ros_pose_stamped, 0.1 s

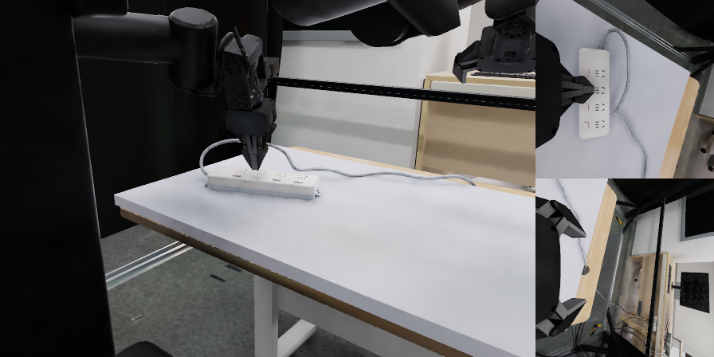R 460 -342 218, 79 18 -59, 23 -97 1, 107. L 230 15 64, 30 12 -95, 36 -93 -1, 0. Camera -394 -505 304, 74 59 -32, 62 -78 0
right_pose: {position: {x: 0.4604, y: -0.3423, z: 0.2183}, orientation: {x: -0.884, y: -0.107, z: -0.452, w: 0.048}}
right_gripper: {position: 0.1066}
left_pose: {position: {x: 0.2304, y: 0.0147, z: 0.0638}, orientation: {x: -0.970, y: -0.183, z: -0.160, w: 0.033}}
left_gripper: {position: 0.0000}

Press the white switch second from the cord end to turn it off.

left_pose: {position: {x: 0.2320, y: 0.0140, z: 0.0590}, orientation: {x: -0.969, y: -0.183, z: -0.161, w: 0.033}}
